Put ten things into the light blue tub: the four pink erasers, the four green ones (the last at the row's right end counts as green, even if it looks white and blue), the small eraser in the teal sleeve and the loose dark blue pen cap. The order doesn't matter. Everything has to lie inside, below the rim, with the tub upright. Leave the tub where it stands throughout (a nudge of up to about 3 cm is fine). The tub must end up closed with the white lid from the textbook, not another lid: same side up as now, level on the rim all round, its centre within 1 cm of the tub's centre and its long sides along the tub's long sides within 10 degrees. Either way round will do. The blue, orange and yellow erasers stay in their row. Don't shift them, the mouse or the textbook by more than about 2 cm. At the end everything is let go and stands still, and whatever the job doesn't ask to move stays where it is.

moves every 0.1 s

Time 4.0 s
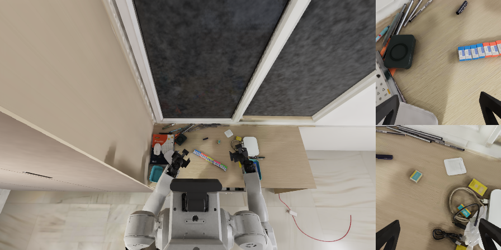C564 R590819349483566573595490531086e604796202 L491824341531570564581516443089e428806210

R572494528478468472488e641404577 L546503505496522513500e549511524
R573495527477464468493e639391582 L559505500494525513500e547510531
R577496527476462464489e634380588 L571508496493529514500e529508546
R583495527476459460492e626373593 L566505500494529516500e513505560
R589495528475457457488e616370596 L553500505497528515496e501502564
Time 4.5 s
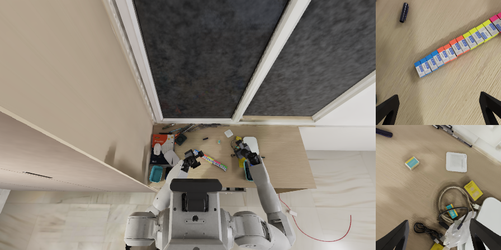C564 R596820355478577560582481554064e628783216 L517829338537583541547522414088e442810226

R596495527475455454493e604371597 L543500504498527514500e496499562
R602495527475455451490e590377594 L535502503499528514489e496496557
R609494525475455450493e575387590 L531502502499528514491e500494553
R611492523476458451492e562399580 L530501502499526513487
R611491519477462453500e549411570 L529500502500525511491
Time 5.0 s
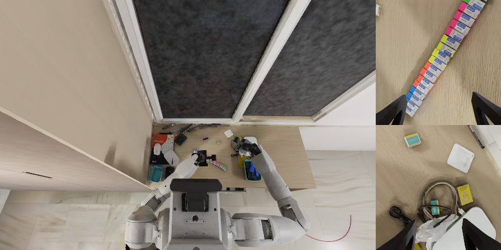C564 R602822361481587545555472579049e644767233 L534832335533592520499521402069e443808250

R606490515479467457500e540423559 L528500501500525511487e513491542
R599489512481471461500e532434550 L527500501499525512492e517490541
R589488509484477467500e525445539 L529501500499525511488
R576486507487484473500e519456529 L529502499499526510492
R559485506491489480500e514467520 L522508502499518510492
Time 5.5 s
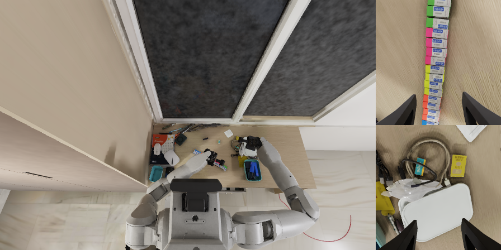C564 R620823363499596528525473593048e651755244 L547836333520598504455513412050e450803268

R540486506495494487500e509478513 L517515503499511510500e513486533
R518487507499499495500 L513516501499505508500e508488526
R501492505 L507516502499501506500
R494499501 L501510508501499504500
R494503498 L500510503501500503500
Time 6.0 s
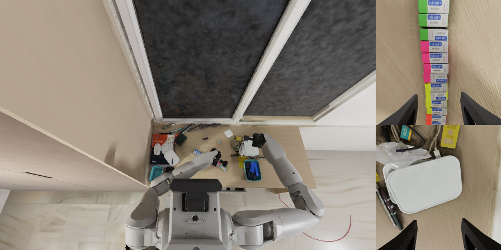C564 R630818365508596526519473594048e653749248 L552844333510600500449505414047e455800276

R494501499 L501504501e497495510
R496500500 Le496495510
R496500500 L498498503
R496500500 L497497506
R496500500 L497499503
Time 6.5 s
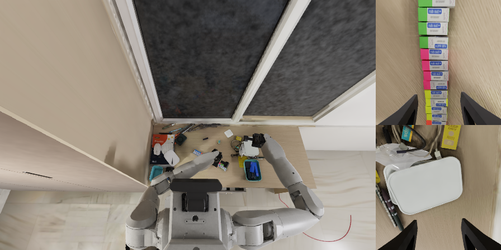C564 R630819365507596526519473594048e653749248 L554844332510600500449505414047e455799278

R496500500 L498499502
R497500500 L498499502
L498499502
L498499502
L498499502
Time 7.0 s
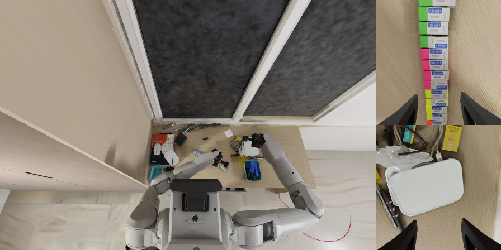C564 R629819365507596526519474594048e653749248 L554844332510600500449505414047e455799278

L498499502
L498500501
hold
hold
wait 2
L504511501499500503500
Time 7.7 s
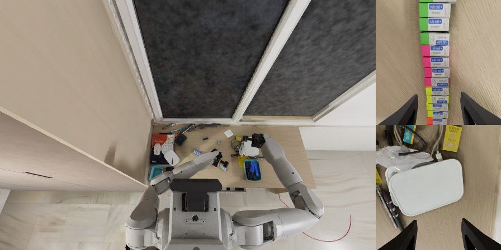C564 R629819365507596526519474594048e653749248 L553845332509600501449505414047e455798278

L507522502498499506500
L506525502498498506500
L508518499499499503500e510494509
L506512499e503494510
L501509502499499502500
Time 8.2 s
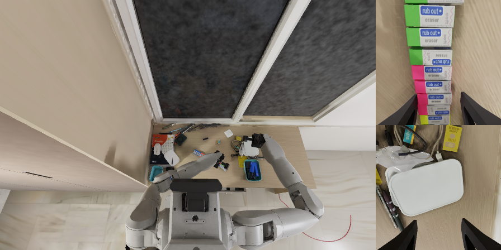C564 R629819365507596526519474594048e653749248 L555855332501600499449500414047e459797280

L500504505500499501494
L501501502500500500494
L500500500500500500488
L501500500499499500488
L501500500499500500488
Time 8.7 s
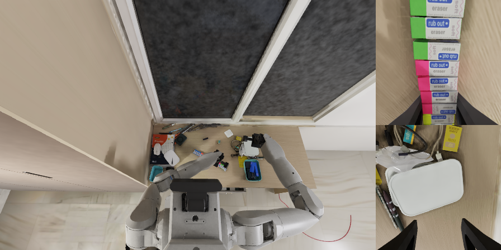C564 R629819365507596526519474594048e653749248 L554856333500600499450499413034e459797281

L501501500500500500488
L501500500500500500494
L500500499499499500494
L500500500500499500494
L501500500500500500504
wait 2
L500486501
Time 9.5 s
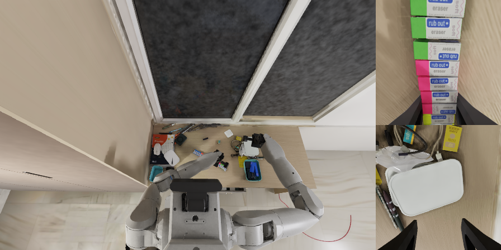C564 R629819365507596526519474594048e653749248 L554855333500600499450499413034e459797281

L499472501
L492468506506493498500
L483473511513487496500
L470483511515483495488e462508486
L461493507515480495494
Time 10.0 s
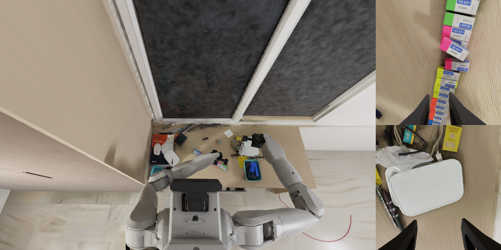C564 R629819365507596526519474594048e653749248 L551841337505599514464515408021e451796282

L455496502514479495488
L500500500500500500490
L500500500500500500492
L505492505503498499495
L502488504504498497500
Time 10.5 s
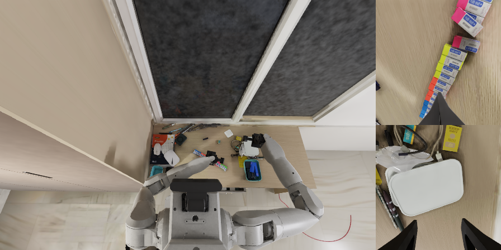C564 R629819365507596526519474594048e653749248 L543839339505596527479528406000e444799276

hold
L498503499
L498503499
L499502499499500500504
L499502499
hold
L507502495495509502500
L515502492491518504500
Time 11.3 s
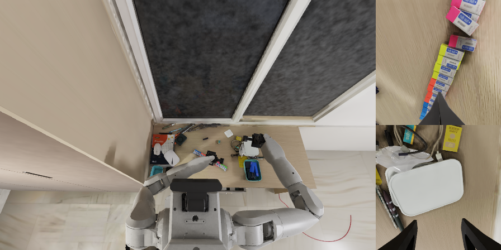C564 R629819365507596526519474594048e653749248 L542841338505597522471523407000e444799277

L519499492491522505514e518494513
L521492496492522503506e519493515
L523488492492521498518
L521487492493520495514
L517487494494520494530
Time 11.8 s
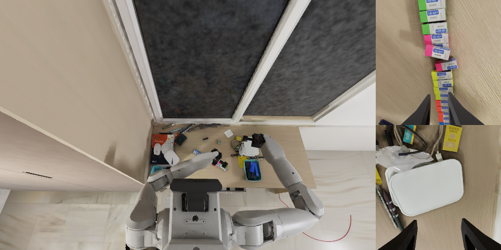C564 R629819365507596526519474594048e653749248 L552837333510599506437511423024e450796283

L515487494493520494522e497488519
L512496497495515498520e499487521
L507504502499509502510
L505512503500503504505
L505517496499500504500
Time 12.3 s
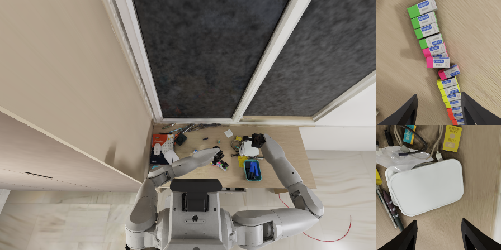C564 R629819365507596526519474594048e653749248 L555838333511599498424507435048e451792290

L507514495e505493509
L506509497500500502500e501491512
L501502502
L500496508
L500498503
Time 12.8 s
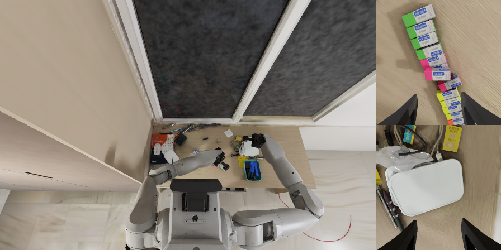C564 R629819365507596526519474594048e653749248 L557842331508600498424505436048e452790292

hold
hold
hold
L504510498500498502500
L507520496500497505500
L507523496500498505500
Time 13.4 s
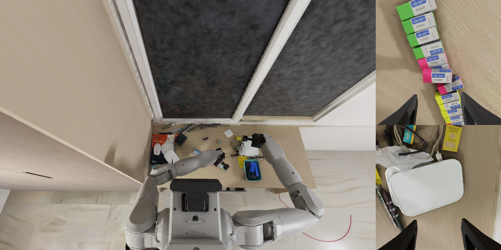C564 R629819365507596526519474594048e653749248 L557846332504600499425502433048e454790292

L508518495500499503500e510496505
L504512497e505494507
L499509501500499502500
L500502506500498501494
L501500503500499501494
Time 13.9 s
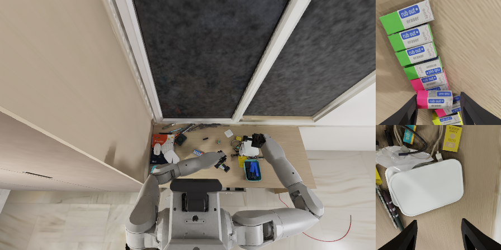C564 R629819365507596526519474594048e653749248 L558853330500600499426499432044e457789293

L502499500500500500488
L502499500500500500488
L501499500500500500488
L501499500500500500488
L501499500500500499494
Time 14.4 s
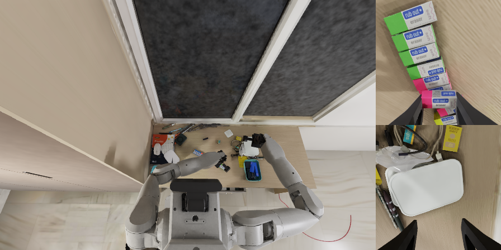C564 R629819365507596526519474594048e653749248 L559853330500600499426499432034e457789293

L501499500500500500494
L500500500499500500494
L501499500500500500504
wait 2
L500486500
L499473500
L495472502504494498500
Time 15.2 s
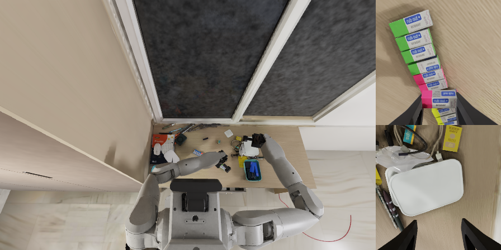C564 R629819365507596526519474594048e653749248 L559846329500600499427500432034e456788294

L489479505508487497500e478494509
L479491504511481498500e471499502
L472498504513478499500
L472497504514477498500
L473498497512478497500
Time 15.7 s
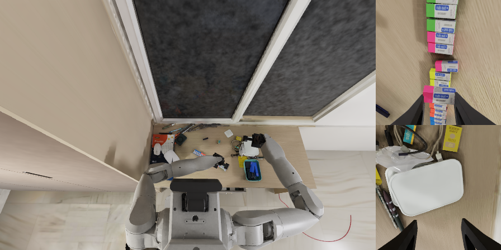C564 R629819365507596526519474594048e653749248 L551840333501598520453518414032e446788295

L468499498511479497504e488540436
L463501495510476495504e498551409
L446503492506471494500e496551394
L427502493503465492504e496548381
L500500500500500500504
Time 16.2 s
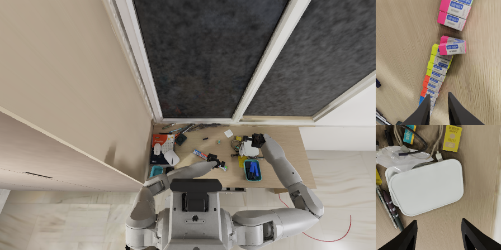C564 R629819365507596526519474594048e653749248 L542838334501595531474530408018e444800275

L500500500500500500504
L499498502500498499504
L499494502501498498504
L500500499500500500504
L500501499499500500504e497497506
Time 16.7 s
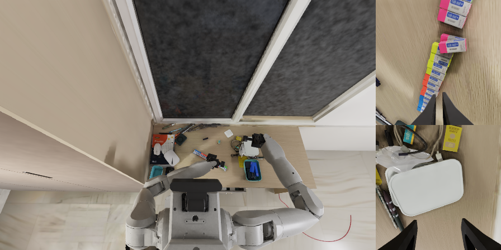C564 R629819365507596526519474594048e653749248 L542838334501595531475530408006e444800274

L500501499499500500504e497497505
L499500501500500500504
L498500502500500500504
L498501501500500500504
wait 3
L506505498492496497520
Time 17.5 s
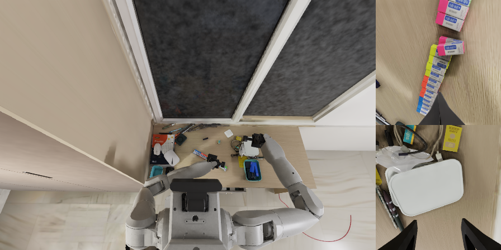C564 R629819365507596526519474594048e653749248 L543838334501595530475529408003e445800274

L514510497484493494520
L519512497480491493535e540510479
L526512490479492492523e546511475
L525518483483494493520
L519522484487497496510
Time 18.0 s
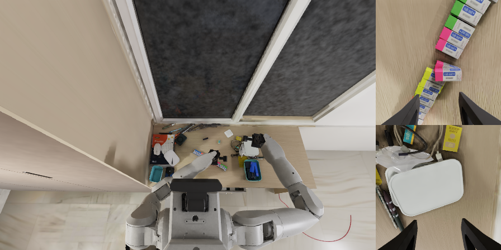C564 R629819365507596526519474594048e653749248 L549843334509600504491504401043e458803268

L509520493494499498506
L501519500e515505482
L500515498e513505481
L502514494
L508506491498502499494
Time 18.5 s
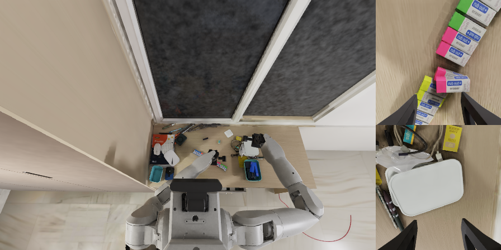C564 R629819365507596526519474594048e653749248 L550850334510599500493501400047e463804263

L505506491498501499494
L503507492499500500488
L501505494499500500488
L501501497499501500488
L501500499500500500488
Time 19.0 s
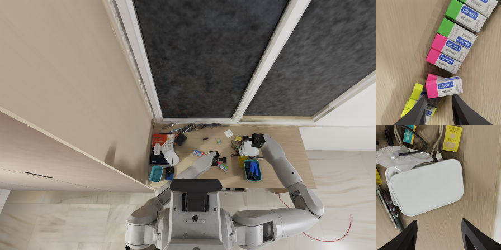C564 R629819365507596526519474594048e653749248 L550852332510599499492499400028e463805262

L501500499500500500488
L501500499500500500488
L501500499500500500490
L501500499499500500492
L501500499499501500495
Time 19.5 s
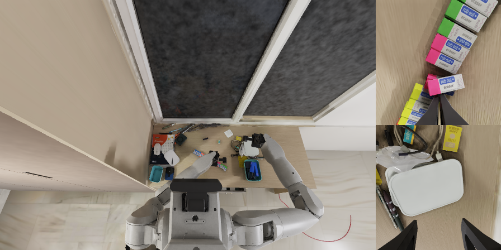C564 R629819365507596526519474594048e653749248 L550852332510599499492499400001e463805262

hold
hold
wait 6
L500488499
L499476499
L501471502503502496517
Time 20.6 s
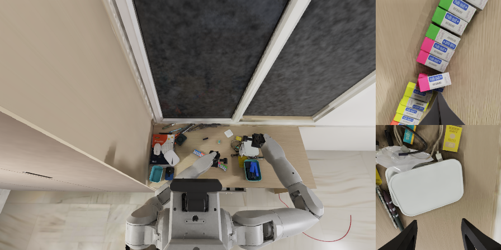C564 R629819365507596526519474594048e653749248 L552847330512599496490498401002e463804262

L502473505505504494517e498502494
L502478501504505493532e499504488
L504483495503506492521
L507490493503507492529
L506494495502506492520
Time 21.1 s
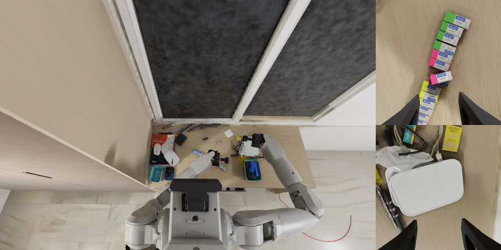C564 R629819365507596526519474594048e653749248 L555836330524597501481506402043e462805259

L502505499500502498511
L500512499498499503500
L501513499498499504500
L501510500499499503500e500498507
L502503503e499498507
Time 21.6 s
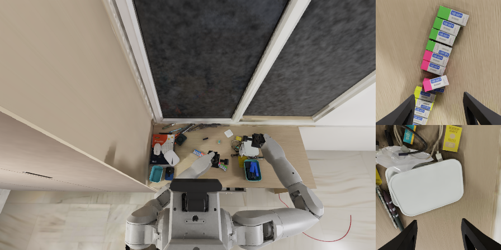C564 R629819365507596526519474594048e653749248 L554842329522597498479503402053e462806259

L500499504
L499499503
L499500502
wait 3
L499510503498493502500
L499520505497487504500
